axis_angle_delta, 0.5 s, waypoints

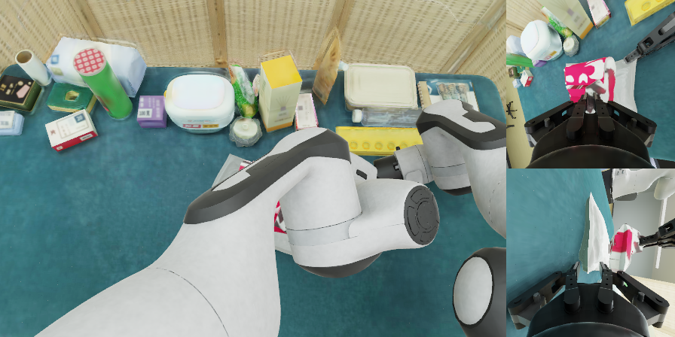R 543 -161 43, -26 88 -39, -11 37 92, 40. L 465 -58 162, 24 38 -89, -23 -87 -43, 11. Camera 272 10 866, 35 2 -94, 9 -100 1

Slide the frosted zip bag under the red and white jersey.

right position: 0.3 1.7 -0.1; gripper: 0.0
left position: 0.0 0.0 0.0; gripper: 0.0
